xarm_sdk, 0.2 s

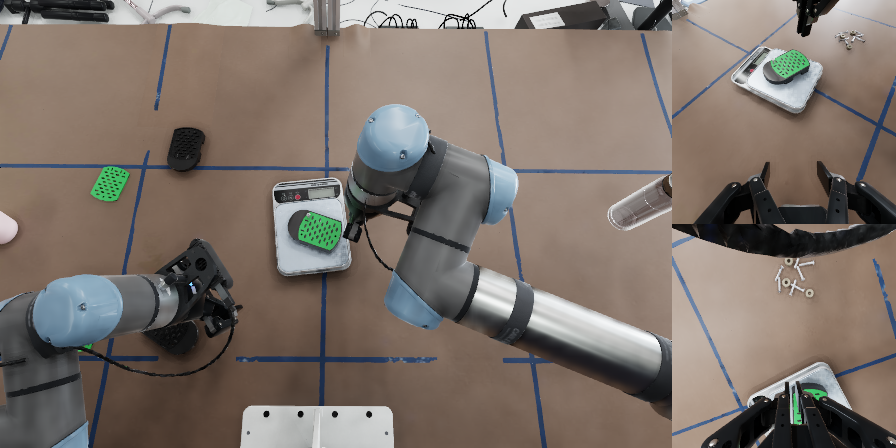R 449 -67 87, 4 9 -100, -94 35 -1, 13. L 316 171 56, 22 -30 -93, -81 -59 0, 71. Camera 192 -21 786, 33 -1 -94, 0 -100 1
right.set_servo_cartesian([449.0, -66.6, 87.1, -179.6, 5.4, -110.7])
right.set_gripper_position(122)
left.set_servo_cartesian([316.1, 171.3, 56.0, -179.9, -22.0, -54.1])
left.set_gripper_position(687)

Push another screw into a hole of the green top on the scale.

right.set_servo_cartesian([433.4, -156.7, 61.6, -179.8, -23.9, -111.2])
right.set_gripper_position(124)
left.set_servo_cartesian([316.0, 171.2, 56.0, -179.9, -22.0, -54.1])
left.set_gripper_position(685)
